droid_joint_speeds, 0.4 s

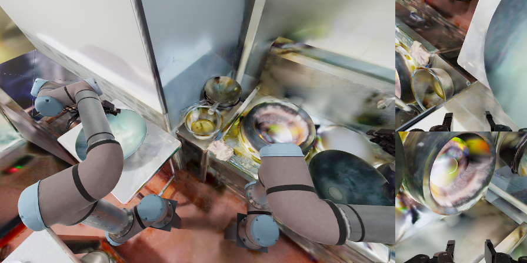R joints 7 -97 91 -75 -35 -48, 397 -629 468, 81 17 -56, 30 71 64, 38. L joints 132 -83 83 -77 -132 43, 398 558 374, 33 -60 -73, 4 78 -63, 38. Camera -82 24 1027, 55 10 -83, 18 -98 0

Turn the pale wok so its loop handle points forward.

[0.00, 0.00, 0.00, 0.00, 0.00, 0.00, 0.57, 0.29, 0.52, -0.51, 0.12, -0.01, 0.25, 0.56]
